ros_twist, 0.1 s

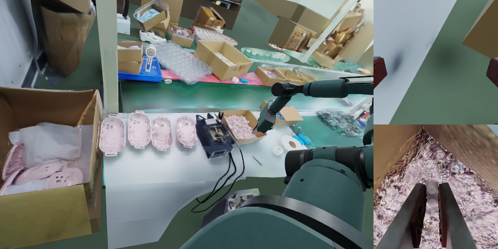R 329 -842 55, -1 -1 -100, -34 94 -1, 9. L 512 397 -186, 55 -1 -84, -1 -100 0, 86. Base. Head -47 55. Camera 290 -38 641, 33 -62 -72, -68 -68 28

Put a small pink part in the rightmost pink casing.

right_twist: {linear: {x: 0.001, y: 0.001, z: 0.058}, angular: {x: 0.00, y: 0.00, z: 0.00}}
right_gripper: {position: 0.000}
left_twist: {linear: {x: 0.000, y: 0.000, z: 0.000}, angular: {x: 0.00, y: 0.00, z: 0.00}}
left_gripper: {position: 0.086}
cmd_vel: {linear: {x: 0.000, y: 0.000}, angular: {z: 0.00}}
head: {pan: 0.00, tilt: 0.00}
